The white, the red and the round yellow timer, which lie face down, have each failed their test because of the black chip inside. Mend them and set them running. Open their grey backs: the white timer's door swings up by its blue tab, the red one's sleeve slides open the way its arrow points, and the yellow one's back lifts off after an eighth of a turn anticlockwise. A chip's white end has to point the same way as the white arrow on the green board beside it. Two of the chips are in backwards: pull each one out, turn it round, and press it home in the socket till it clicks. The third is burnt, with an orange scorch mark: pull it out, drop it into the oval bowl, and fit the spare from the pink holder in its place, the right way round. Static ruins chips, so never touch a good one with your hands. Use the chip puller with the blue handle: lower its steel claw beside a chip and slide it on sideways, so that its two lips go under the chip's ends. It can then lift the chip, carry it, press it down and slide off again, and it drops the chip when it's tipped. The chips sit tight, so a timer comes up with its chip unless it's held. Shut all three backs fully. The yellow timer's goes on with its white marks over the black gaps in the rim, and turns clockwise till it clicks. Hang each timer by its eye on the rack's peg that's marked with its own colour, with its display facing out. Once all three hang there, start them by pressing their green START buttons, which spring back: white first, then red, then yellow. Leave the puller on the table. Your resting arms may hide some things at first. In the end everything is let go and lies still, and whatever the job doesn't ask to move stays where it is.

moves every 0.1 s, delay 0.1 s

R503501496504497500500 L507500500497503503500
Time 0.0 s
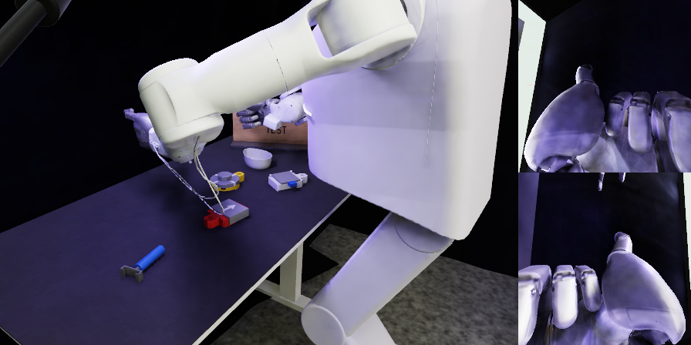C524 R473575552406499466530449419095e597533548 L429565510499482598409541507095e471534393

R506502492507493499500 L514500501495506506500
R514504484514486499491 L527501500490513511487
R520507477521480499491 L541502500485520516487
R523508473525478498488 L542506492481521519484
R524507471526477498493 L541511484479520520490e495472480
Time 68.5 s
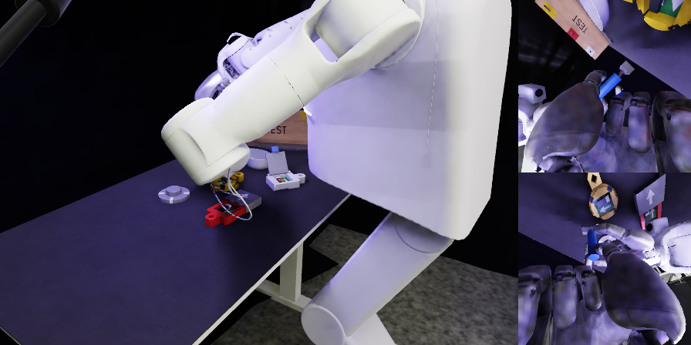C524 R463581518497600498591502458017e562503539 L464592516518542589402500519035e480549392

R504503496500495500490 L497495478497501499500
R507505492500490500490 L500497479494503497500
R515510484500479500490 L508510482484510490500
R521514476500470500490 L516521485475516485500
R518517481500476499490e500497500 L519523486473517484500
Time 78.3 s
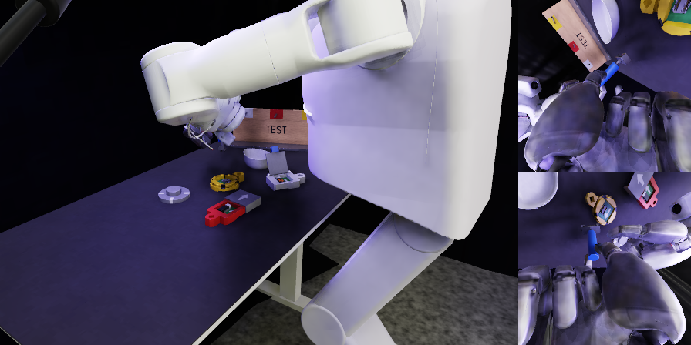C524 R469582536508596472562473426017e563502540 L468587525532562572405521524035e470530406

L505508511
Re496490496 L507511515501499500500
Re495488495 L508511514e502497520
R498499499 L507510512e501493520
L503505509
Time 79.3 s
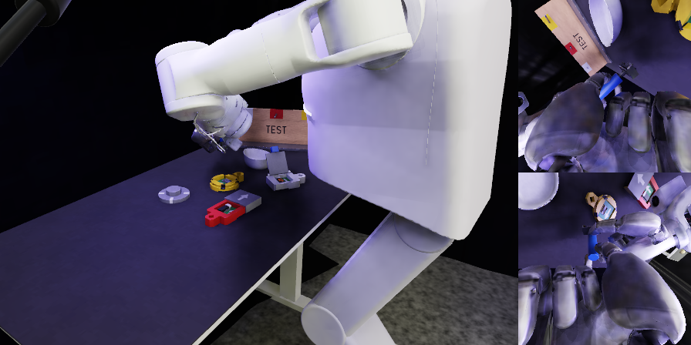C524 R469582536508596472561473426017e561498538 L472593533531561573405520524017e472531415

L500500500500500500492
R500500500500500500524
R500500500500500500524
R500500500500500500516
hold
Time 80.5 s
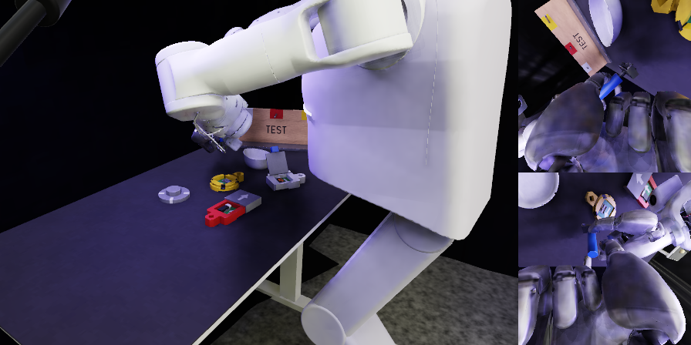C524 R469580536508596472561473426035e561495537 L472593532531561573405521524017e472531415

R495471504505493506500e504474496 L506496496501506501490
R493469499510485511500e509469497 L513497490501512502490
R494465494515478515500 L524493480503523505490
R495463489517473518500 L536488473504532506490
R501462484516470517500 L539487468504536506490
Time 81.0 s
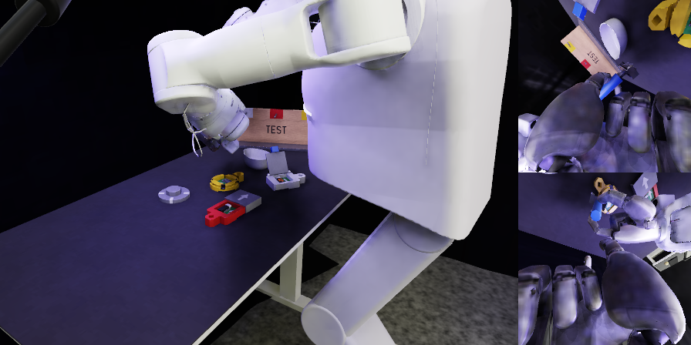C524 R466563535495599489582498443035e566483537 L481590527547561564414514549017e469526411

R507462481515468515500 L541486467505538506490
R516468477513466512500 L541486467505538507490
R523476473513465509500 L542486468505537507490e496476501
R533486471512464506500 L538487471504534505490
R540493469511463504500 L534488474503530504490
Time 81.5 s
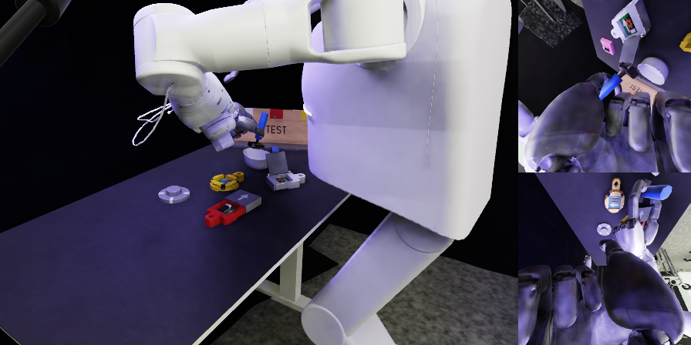C524 R474547522473596504596527507035e580472539 L503583510571565526467499594017e466517405

R546502471511463502500 L523491482502520503490
R551509473511463501500 L514494489501512501490
R555516477509467499500 L506497494500506500490
R557521480508470497500 L502499498
R551521484507474497500
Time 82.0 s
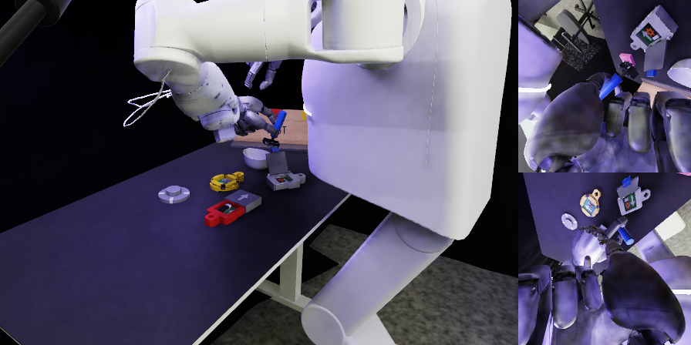C524 R501551506469595503569520570035e592468540 L512580503572569508494495600017e466513407

R544520488506477497500
R530514493504484498500e502493496 Le500502497
R518508496503491499500e498491493 Le500502497
R507504498502496500500
hold
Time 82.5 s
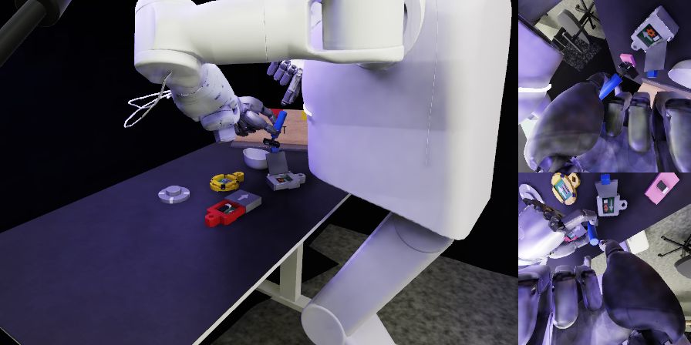C524 R519559502473596502544511589035e596466539 L512580503573568508494495600017e466514407

hold
hold
hold
hold
hold
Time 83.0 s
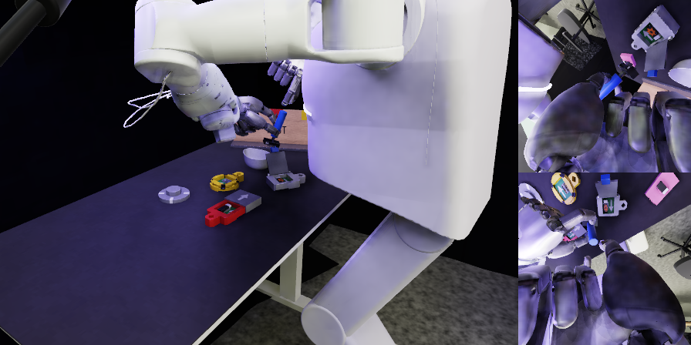C524 R519559502472596502544511589035e596466540 L512580503573568508494495600017e466514407

R499503500500501501500
R499506501
R498513501499502502500
R495518502499503503500
R496517501e486503500
R496515500e484502498
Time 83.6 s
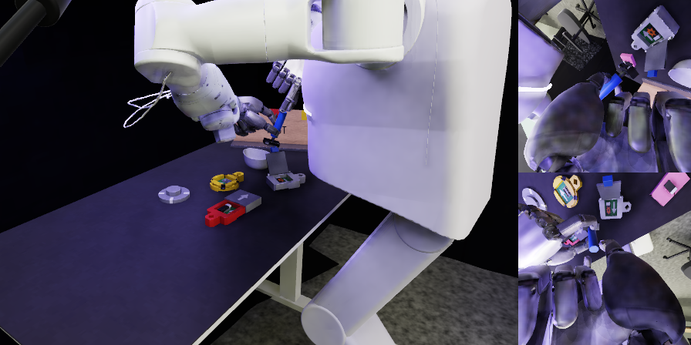C524 R517565502469595502546513588035e594469541 L512580503573568508494495600017e466514407

R497510500
R498506500
R498502500500500500470
R499500500500500500470 Le500504497
R500500500500500500490 Le500504497
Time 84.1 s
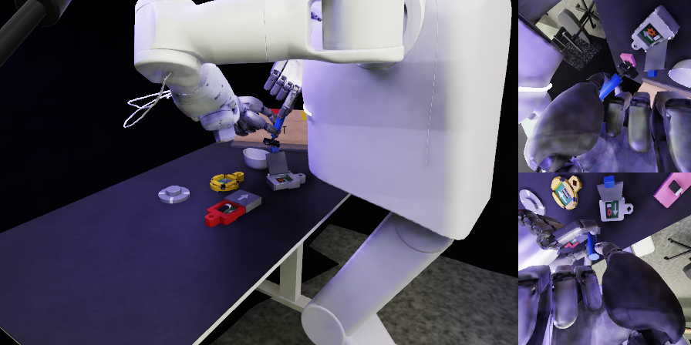C524 R516569502469595502546513588018e589469541 L512580503573568508494495600017e466514407

R500500500500500500492
R500500500500500500492
R500500500500500500492
L500500500500500500523
L499500500500500500523
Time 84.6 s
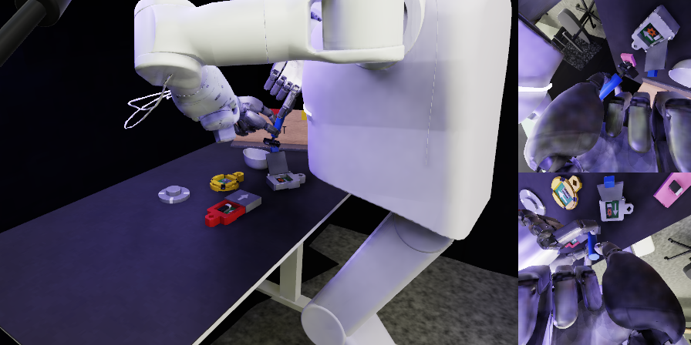C524 R516569502469595502546513588017e589469541 L512580503573568508494495600020e466515406

L499500500500500500516
hold
hold
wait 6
L498498499
L495495499
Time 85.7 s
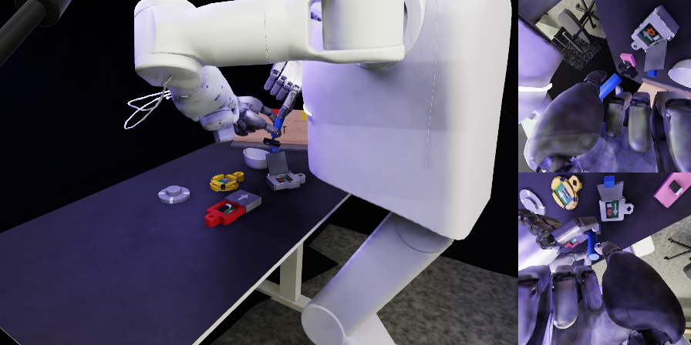C524 R516569502469595502546513588017e589469541 L512580503573568508494495600036e466514406

L489489499
L484485499
L480489499499497499500
L478494498497494499500
R494503501499505498490 L476509498491482496500
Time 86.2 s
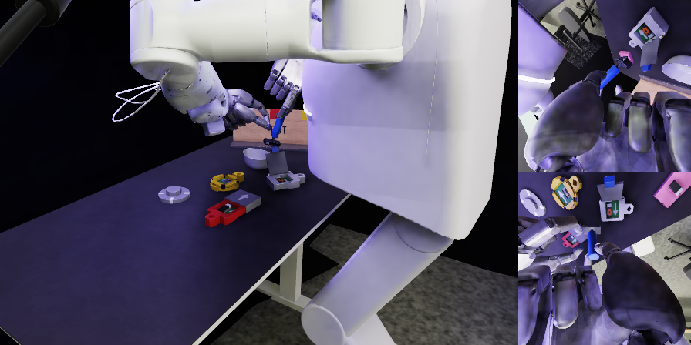C524 R516569502469595502546513588017e588470541 L504575502573568509491497600036e466512403

R487507503498510497490 L474522500486470493500
R471514506496520494490 L473529498485468492500
R459519509494529491490 L472530498485468492500
R455522510493533490490 L472530498485468492500
R453523510493535490490 L472529499485468492500
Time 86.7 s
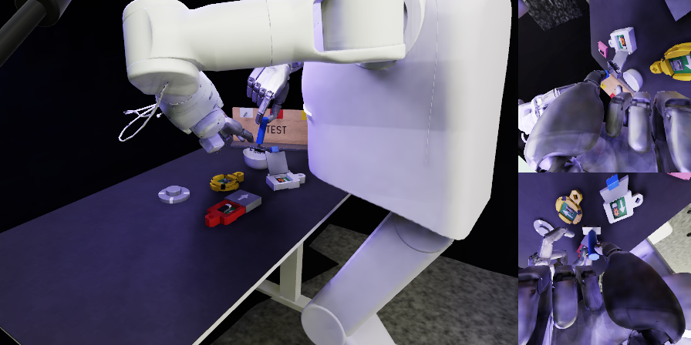C524 R499577506483598504580512559017e577477539 L489589501570563534439527574036e466516395

R452524510493535490490 L472530499484468492500
R452524509493534490490 L473530499484468493500
R463524507495526492490 L479527500488474494500
R475523504496518494490 L485524500491481495500
R488518502498509497490 L493518500495491498500
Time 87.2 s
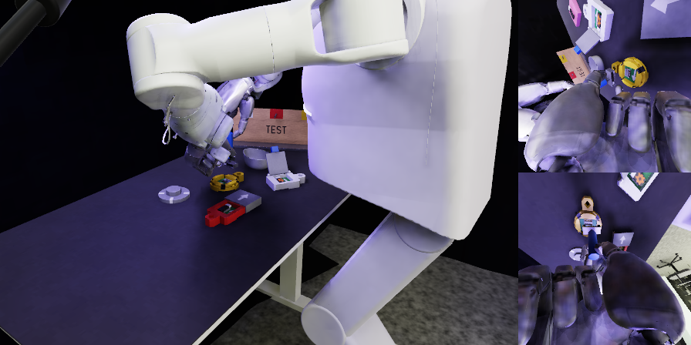C524 R478588511498600498599502510017e562489536 L476602501556566550418549529036e467521396

R497513499 L499512500
R500506500 L500506500
hold
hold
hold
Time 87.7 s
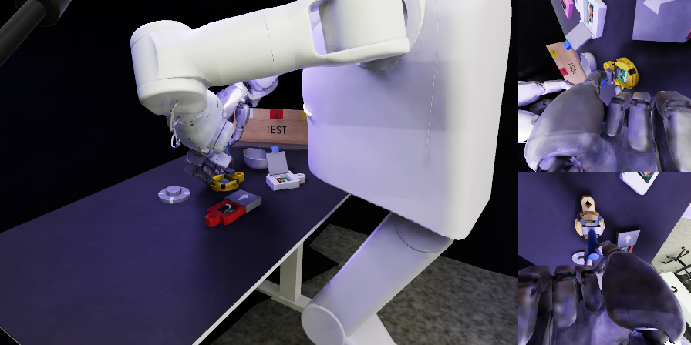C524 R476592511500600497600500505017e559493535 L475607501555567551417550524036e467524398

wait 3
R499504500501499501490 L500506500501499499500
R498508500501498502490 L500513500
R499510499 L500514499
R500510499 L500513500
R501506499 L501510500
R500502500 L501506500e499497507
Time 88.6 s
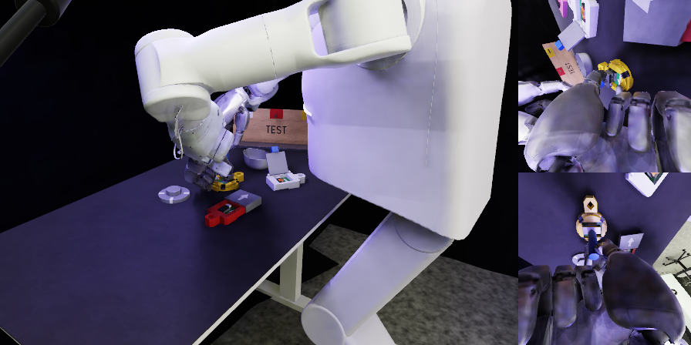C524 R476596511498600498600502507017e558495535 L475612501555566552417550524036e468526400

L500503500e499495506
hold
hold
hold
R501501499
R502501498
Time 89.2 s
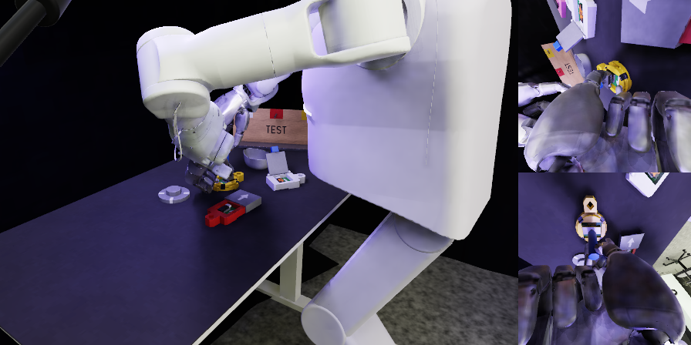C524 R476596511498600498600502507017e558496535 L475613501555566552417550524036e468525401

R501503499
R500503500
R500504500
R500504501
R500504501
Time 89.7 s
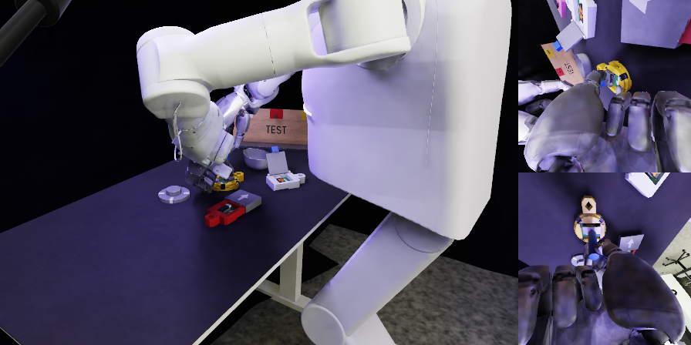C524 R476598511498600498600502507017e558497535 L475613501555566552417550524036e468525402

R500504500
R500503499 Le499495505
R500503500 Le499494505
R500504500
R501503500
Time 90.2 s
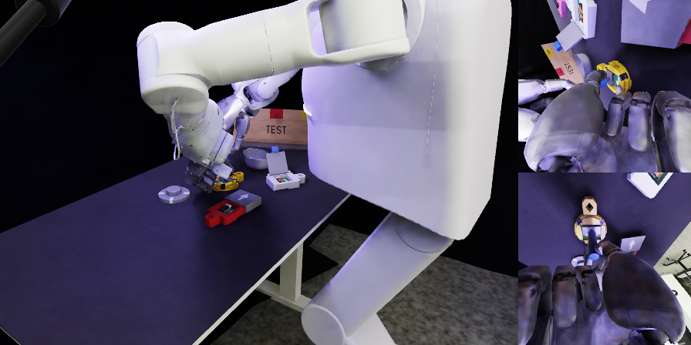C524 R476599511498600498600502507017e557498535 L475613501555566552417550524036e468524403

R501502500
R501502500
R501502500
R502502500
R502502500
R501502500
R501502500
R502502500
R502502500
R502502500
R502502500
R502502500
R502502500
R501500500501499499490
R501498500500498498490
hold
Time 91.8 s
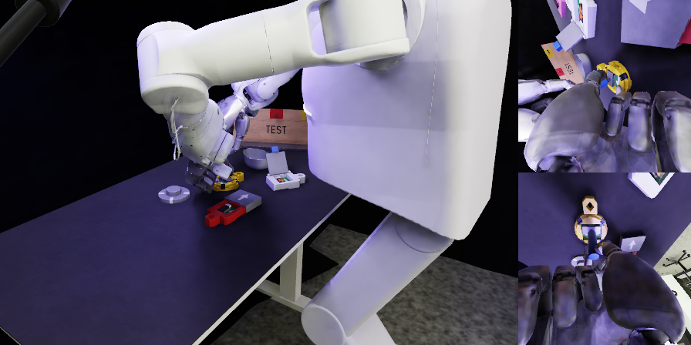C524 R476599511498600498600502508017e557498535 L475613501555566552417550524036e468524403

hold
R498500498
R496500496
R496501494
R496500494
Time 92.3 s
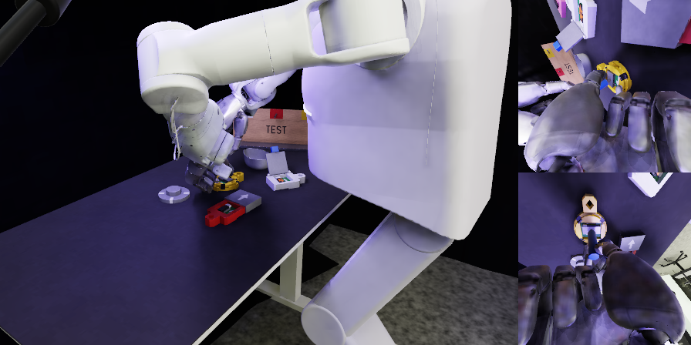C524 R475599510499600498600501509017e556498534 L475613501555566552417550524036e468524403

R495500495
R495500495
R497500497
hold
R501496500
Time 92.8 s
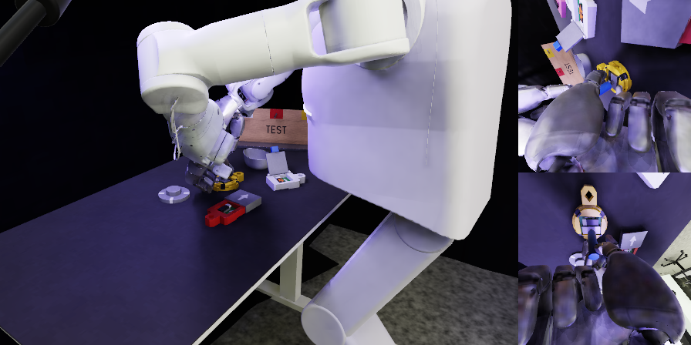C524 R473599508499600498600501509017e555498533 L475613501555566552417550524036e468524403

R501491500
R501484502
R503479503
R503478504e511488507
R503479504e511489507
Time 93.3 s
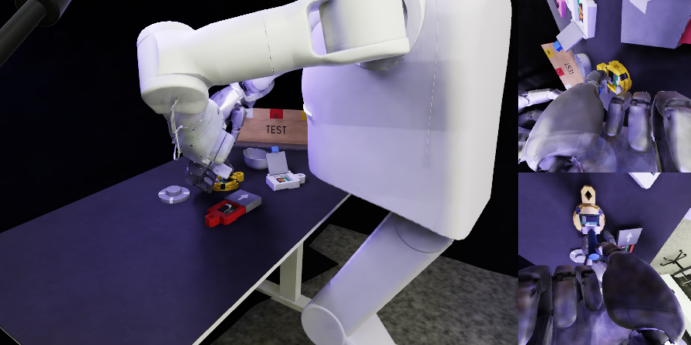C524 R474591509499600498600501509017e558493534 L475613502555566552417550524036e468524403

R503485504
R501491502
R501496501
hold
hold
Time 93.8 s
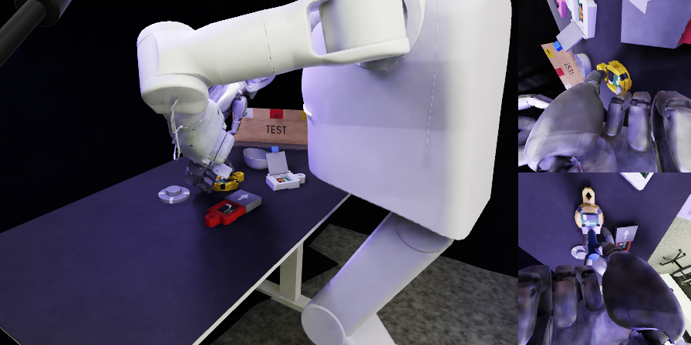C524 R475586509499600498600501509017e561490536 L475613502555566552417550524036e468524403

hold
R507496501500503500490
R515492501500505500490
R531485503500509501490 L500497500
R546481504500512501490 L500493500
R554487505500515501490 L501483500
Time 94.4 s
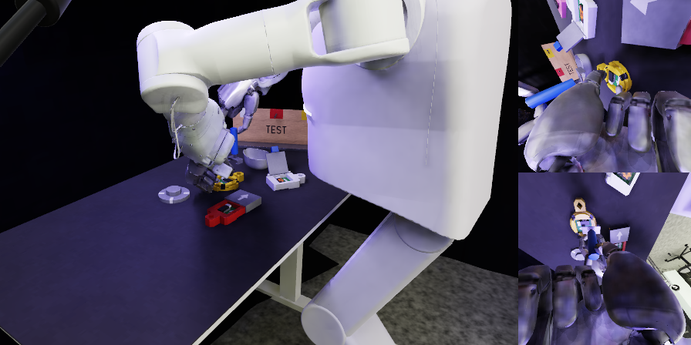C524 R485582510499600498600501499017e569485539 L475613501555566552417550524036e467523402

R558495506500517501490 L503476500
R559506505500517500490 L520480500500502500516
R557516504499516500490 L537487500500504500516e498486506
R542522503500511501490 L552492500500506501526e499488513
R527525503500508501490 L560492501501507501520
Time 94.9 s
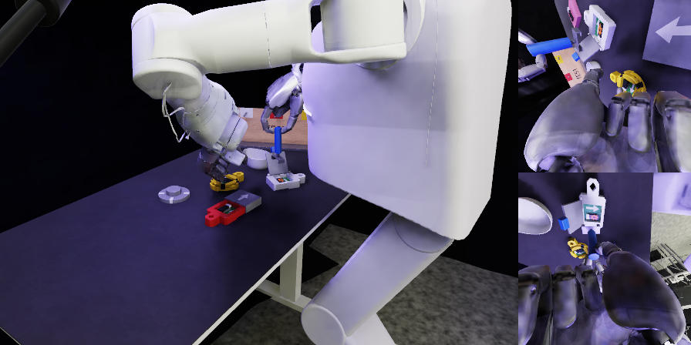C524 R515584512498600498596502471017e589481547 L487605501557566549418551527054e466518403

R513520501500504500490 L563494500500508500525
R503513500e488501498 L563494500500508500517
R500506500e489496496 L553497500500506500508e505491533
L542501500500505500500e506489534
L521505501501503501500
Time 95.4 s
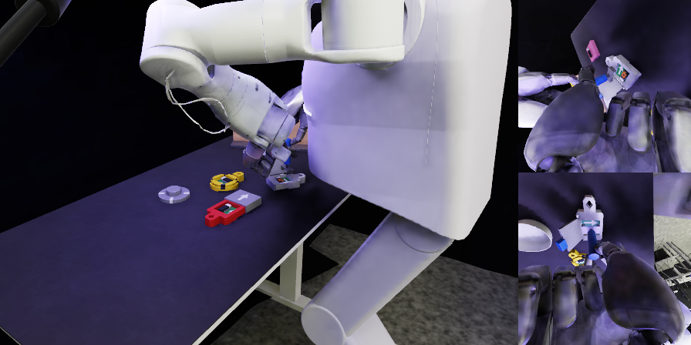C524 R520592513497600498594502466017e588484547 L518603500562566542422551536083e468516414

L506510501
L501506501
Re496496497 Le501496505
Re496496497 Le501494505
hold
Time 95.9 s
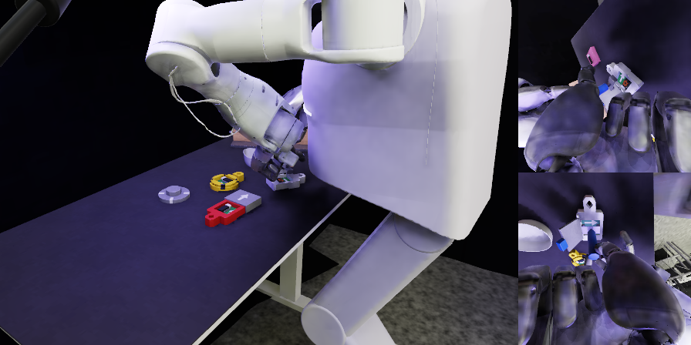C524 R520592513497600498594502466017e587483547 L521605501562566541422550537083e469516419

hold
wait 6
R499506500499500501490 L499507501
R499513500498500501490 L499513501500501499500
R500514500 L501514500
R500513500 L501512500e503503508
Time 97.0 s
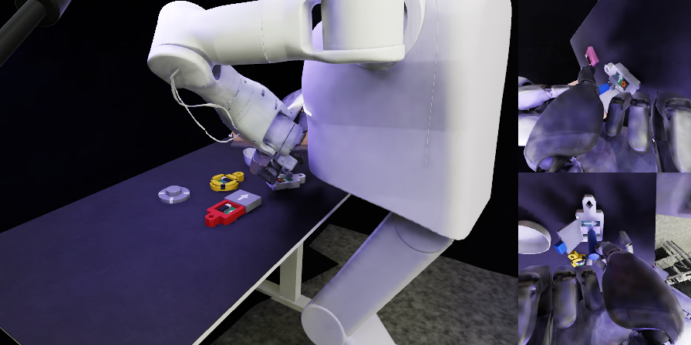C524 R520595513496600497594502466017e585485547 L521608501563566541423550538083e470517420

R500510500 L501509500e503500509
R500508500e489500496 L500506501
R500504500e491497496 L500503500
L500502499
L500502499
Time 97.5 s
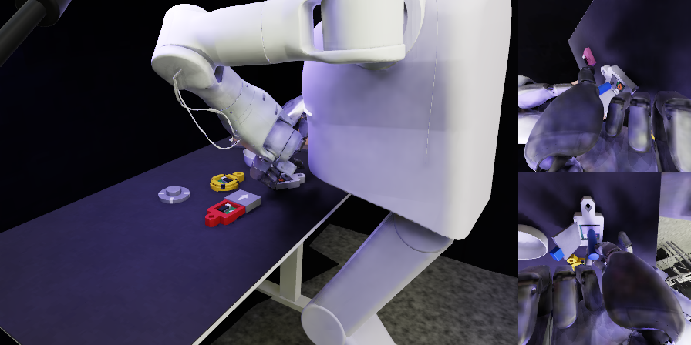C524 R520599512496600497594502466017e581487546 L521611502563566541423550539083e470518422

L500501499
L501501498
L501502498
L500502499
hold
hold
L500501499
L500501499
L500501498
L500501498
R499501501 L500502499
R499501502
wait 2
R497500499
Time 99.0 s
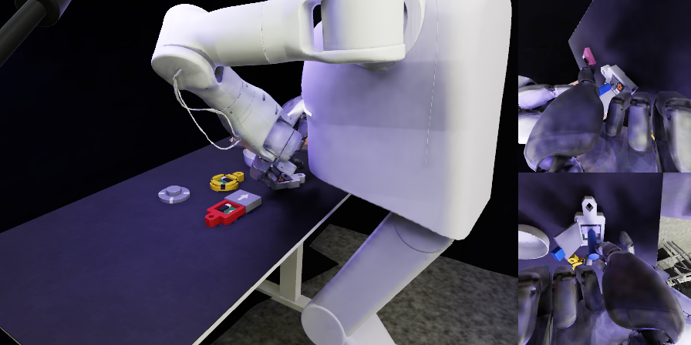C524 R520599513496600497594503466017e581487546 L521611502563566541423550539083e470518422

R494500498
R493500497e488496494
R493500497e486495493
R493500497
R493500497
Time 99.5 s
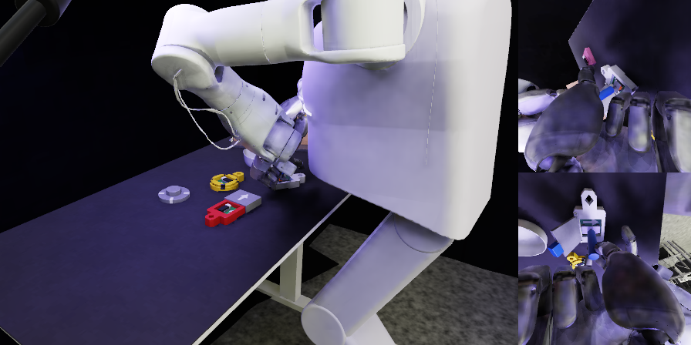C524 R516599512496600497594502466017e577486544 L521611502563566541423550539083e470518422

R496500498
Re495498497
Re496498497
hold
hold
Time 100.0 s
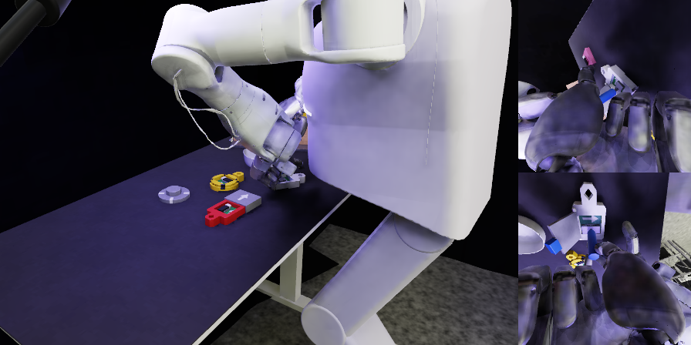C524 R515599511496600497594502466017e575485543 L521611502563566541423550539083e470518422

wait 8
R500498500 L500501498
R500495500 L500502498
R500489500 L500502499
R500486500e500483493 L501502499
R499484500e499480491 L500502498
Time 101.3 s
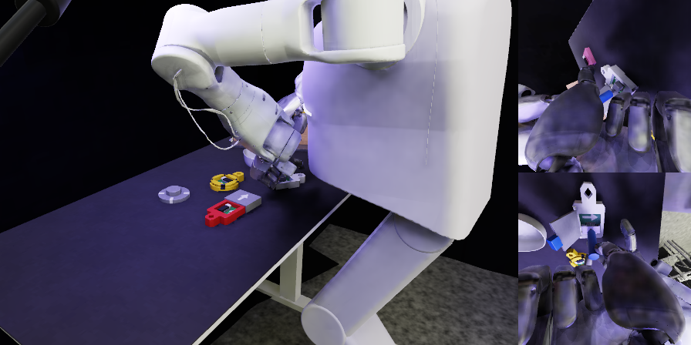C524 R515596511496600497594502466017e577483543 L521611502563565541423550539083e470518422

R499483500 L500502498
R500488500 L500501498
R500493500 L500501498e501496505
R500497500e496492494 L500502498e501496505
Re495494494 L501502499
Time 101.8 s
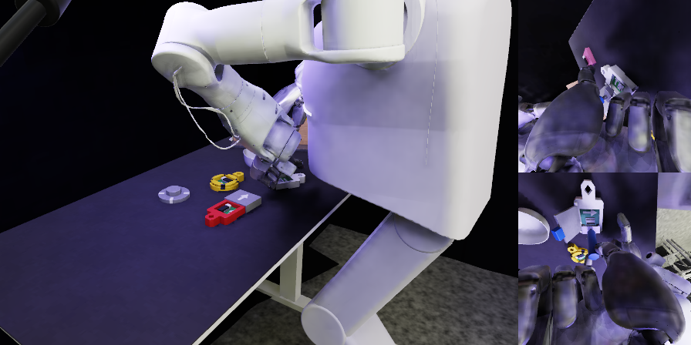C524 R515590511496600497594502466017e578476541 L521611502563565541423550539083e471517423

L501502499
L500502498
L500501498
L500501498
L500502498
L500502498
L500502498
L500502498
L500502498
L500502498
L500501498
R500495500 L500501498
R500491500 L500502498
R487474504501493502490 L500499499
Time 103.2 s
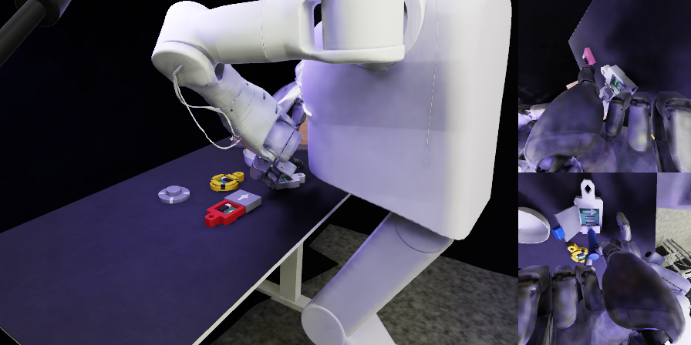C524 R515589511496600497594503466017e577474539 L521611502563566541423550539083e471517423

R475458507501485504490e514472488 L501496499
R467453515503478504490e512474487 L500490499
R465454521506473504490 L500484500
R470471535509470500490 L500483501
R477490546513469495490 L499485501
